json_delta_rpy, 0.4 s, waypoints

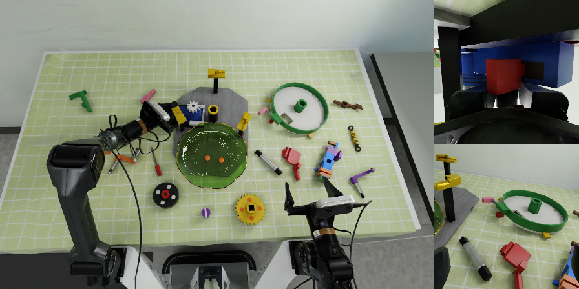R 181 -283 161, 97 4 -24, 8 -99 14, 102. L 496 110 73, 62 -74 -26, 76 65 0, 26. Camera -3 1 868, 41 -4 -91, -4 -100 3

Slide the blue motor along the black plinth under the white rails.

{"left": {"position": {"x": -4.2, "y": -11.6, "z": 4.0}, "rotation": {"roll": -0.2, "pitch": -0.6, "yaw": -1.9}, "grip": 0.00}}
